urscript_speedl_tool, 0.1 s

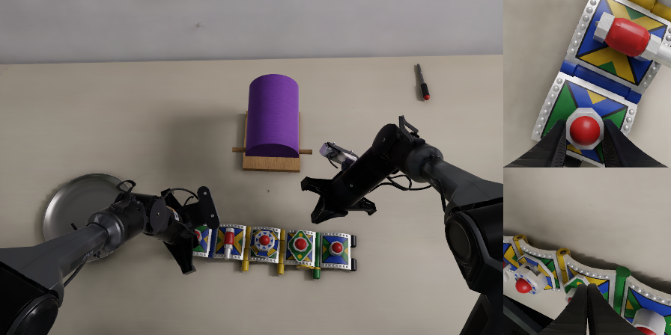R 111 806 271, -51 82 -27, 86 50 -14, 0. L -143 828 237, 20 97 10, 32 3 -95, 26. Camera 872, -2 90 43, 100 3 0

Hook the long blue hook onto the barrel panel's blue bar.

speedl(in_tool([0.000, 0.000, 0.000, 0.00, 0.00, 0.00]), a=5) # right
rq_move(255) # right
speedl(in_tool([-0.005, 0.002, 0.008, 0.00, 0.00, 0.00]), a=5) # left
rq_move(131) # left
